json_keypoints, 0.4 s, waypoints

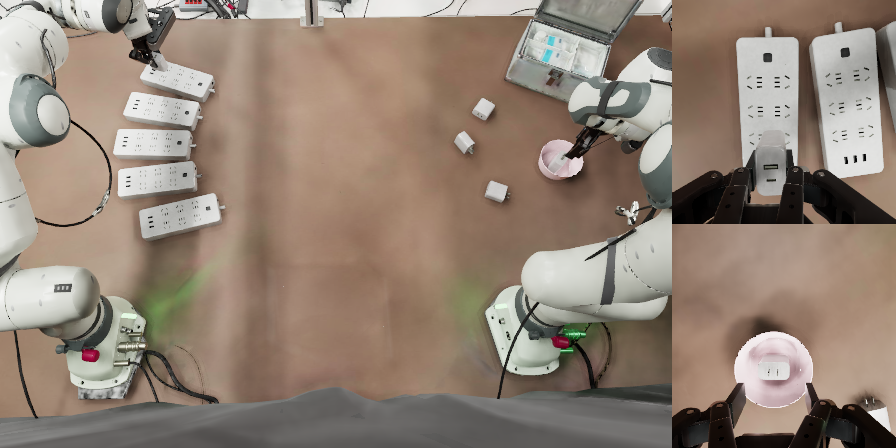R 424 -703 130, -1 0 -100, -81 58 1, 64. L 749 461 106, 0 -2 -100, -94 35 0, 29. Camera -169 -28 1210, 34 -2 -94, -3 -100 1
{"right": {"points": [425.1, -703.0, 250.2, 458.4, -727.2, 130.0, 390.2, -678.5, 130.5]}, "left": {"points": [749.9, 462.9, 226.0, 726.3, 469.6, 106.0, 772.4, 452.2, 106.0]}}

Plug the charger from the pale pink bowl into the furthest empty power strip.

{"right": {"points": [424.1, -707.4, 238.1, 457.5, -731.5, 117.8, 389.4, -682.8, 118.3]}, "left": {"points": [749.9, 465.8, 212.5, 740.0, 468.6, 92.5, 758.7, 461.5, 92.5]}}
